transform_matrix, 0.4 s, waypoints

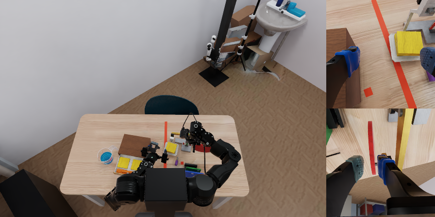R 316 -179 229, 10 -21 -97, 97 -18 14, 21. L 302 45 154, 79 -25 -56, -30 -95 1, 82. Camera -180 -2 1279, 57 1 -82, 1 -100 -1
right matrix: 0.204 0.974 0.097 0.316 0.960 -0.180 -0.214 -0.179 -0.191 0.137 -0.972 0.229; gripper: 0.021
left matrix: 0.536 -0.301 0.789 0.302 -0.162 -0.954 -0.253 0.045 0.828 0.008 -0.560 0.154; gripper: 0.082

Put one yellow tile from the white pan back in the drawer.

right matrix: 0.209 0.973 0.098 0.317 0.958 -0.184 -0.220 -0.181 -0.196 0.140 -0.971 0.231; gripper: 0.022
left matrix: 0.536 -0.301 0.789 0.302 -0.162 -0.954 -0.253 0.045 0.829 0.008 -0.560 0.154
